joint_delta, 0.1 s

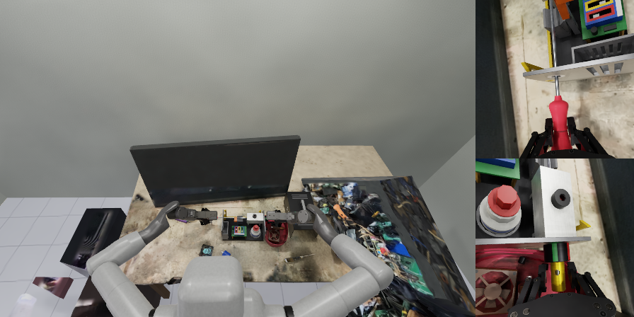R joints 104 66 -126 -92 36 -4 35, 490 -242 77, 38 54 -75, 90 -2 43, 30. L joints -74 51 83 -98 -24 26 -44, 500 90 80, 33 -53 -78, -91 3 -41, 20. Camera -82 -40 1149, 70 -2 -72, -2 -100 1

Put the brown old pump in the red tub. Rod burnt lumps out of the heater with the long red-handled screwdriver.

R507507501498498504505499 L499518501503502482490480
